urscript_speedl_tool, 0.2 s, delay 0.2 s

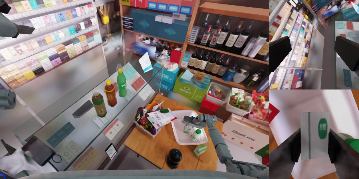R 459 979 557, 14 92 36, 93 0 -37, 39. L -422 147 505, -3 45 89, 71 64 -30, 88. Base. Camera 1125, 0 70 71, 100 0 0

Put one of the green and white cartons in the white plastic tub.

speedl(in_tool([-0.011, -0.001, 0.010, 0.00, -0.02, -0.01]), a=5) # right
rq_move(161) # right
speedl(in_tool([0.000, 0.000, 0.000, 0.00, 0.00, 0.00]), a=5) # left
rq_move(1) # left
set_base([0.000, 0.000, 0.00])
